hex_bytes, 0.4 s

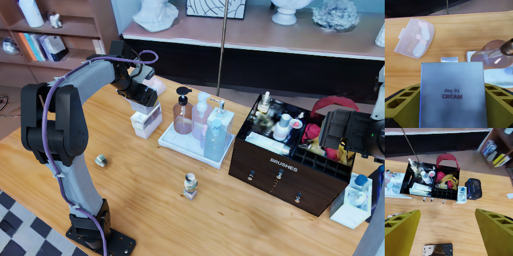R 304 314 272, 32 71 62, 92 -7 -39, 93. L -176 533 661, 25 83 49, 87 2 -49, 71. Camera 705, 0 72 69, 100 0 0

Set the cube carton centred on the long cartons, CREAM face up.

8008008008008008000007FC804801807808800AD8
